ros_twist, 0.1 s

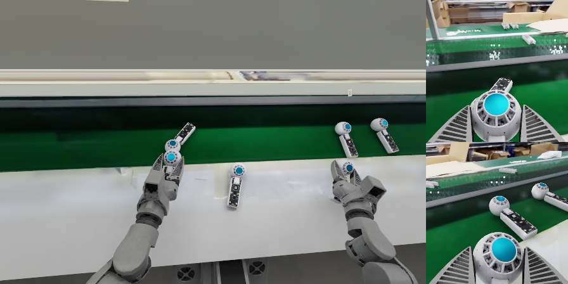R 473 -464 89, 77 -44 -47, -50 -86 -1, 66. L 525 209 116, 87 -16 -47, -18 -98 0, 65. Camera 288 116 758, 42 -9 -90, -6 -100 7

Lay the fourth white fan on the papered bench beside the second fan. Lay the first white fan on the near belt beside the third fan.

right_twist: {linear: {x: -0.002, y: 0.140, z: 0.001}, angular: {x: 0.02, y: -0.02, z: 0.24}}
right_gripper: {position: 0.026}
left_twist: {linear: {x: 0.109, y: 0.081, z: -0.002}, angular: {x: -0.02, y: 0.00, z: 0.04}}
left_gripper: {position: 0.025}
